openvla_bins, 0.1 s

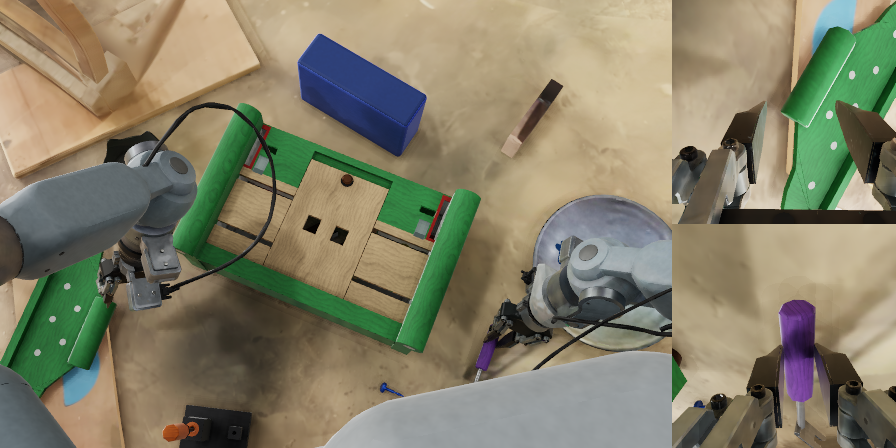R 267 201 1177, -33 46 82, 89 43 11, 21. L -338 122 1095, -38 57 73, -85 11 -52, 45. Camera 1221, 0 -27 -96

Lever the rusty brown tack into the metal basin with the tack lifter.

127 118 109 132 126 127 19 133 117 122 129 135 103 115
